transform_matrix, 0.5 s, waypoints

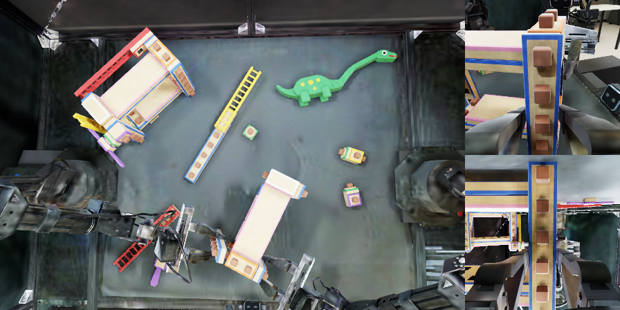R -186 -16 107, 44 87 -21, -89 45 0, 31. L -141 78 114, -24 -94 -22, -97 25 -4, 29. Camera -6 5 862, 10 6 -99, 0 -100 -6
right matrix: -0.089 -0.893 0.442 -0.186 -0.185 0.451 0.873 -0.016 -0.979 -0.005 -0.205 0.107; gripper: 0.031
left matrix: -0.096 -0.966 -0.239 -0.141 -0.207 0.254 -0.945 0.078 0.973 -0.042 -0.225 0.114; gripper: 0.029

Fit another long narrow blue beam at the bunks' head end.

right matrix: -0.088 -0.893 0.442 -0.186 -0.186 0.450 0.873 -0.016 -0.979 -0.005 -0.206 0.108; gripper: 0.000
left matrix: -0.080 -0.947 -0.310 -0.136 -0.179 0.320 -0.930 0.074 0.981 -0.019 -0.195 0.110; gripper: 0.000
